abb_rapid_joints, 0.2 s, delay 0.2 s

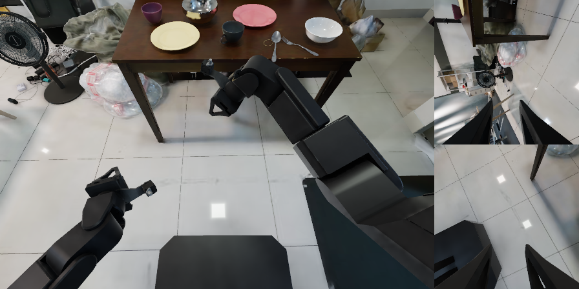R joints -36 6 33 -73 -39 32 76, 595 29 107, 13 52 -84, 90 -43 -12, 40. L joints -23 -35 -19 115 -48 -8 -46, 407 296 57, 85 25 -46, -44 -14 -89, 31. Torso joints 60. Base. Camera 218 26 548, 50 0 -87, 0 -100 0
T_ROB_R: MoveAbsJ [-36.4,5.5,32.9,-72.7,-39.0,31.9,76.2], vmax, fine, tool0;
T_ROB_R: g_MoveTo 39.8;
T_ROB_L: MoveAbsJ [-23.5,-35.3,-19.4,114.9,-48.2,-8.0,-46.0], vmax, fine, tool0;
T_ROB_L: g_MoveTo 31.2;
Set_torso [60.0];
Set_base [0.0,0.0,0.0];

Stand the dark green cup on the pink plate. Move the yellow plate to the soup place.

T_ROB_L: g_MoveTo 31.8;
Set_base [19.9,-2.3,-0.2];
